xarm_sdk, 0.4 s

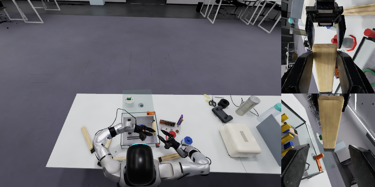R 236 -150 189, 63 77 11, 31 -38 87, 48. L 230 -95 216, -10 -92 -38, -31 39 -87, 28. Camera -108 13 1027, 65 -3 -76, -3 -100 2
right.set_servo_cartesian([236.0, -149.8, 189.5, 82.5, -28.9, 144.5])
right.set_gripper_position(480)
left.set_servo_cartesian([229.9, -95.1, 216.5, -113.6, -19.2, -178.1])
left.set_gripper_position(279)

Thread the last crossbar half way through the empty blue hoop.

right.set_servo_cartesian([232.5, -155.8, 188.2, 82.8, -28.9, 144.3])
right.set_gripper_position(490)
left.set_servo_cartesian([230.1, -95.0, 216.7, -113.6, -19.1, -178.1])
left.set_gripper_position(0)
